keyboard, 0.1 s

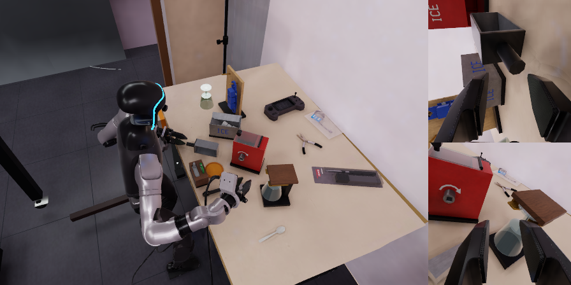R 106 775 469, 59 19 79, 79 -34 -51, 30. L -141 923 776, 94 32 -12, -31 95 8, 38. Camera 965, 0 77 64, 100 0 0

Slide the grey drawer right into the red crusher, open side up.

L> d1 f1
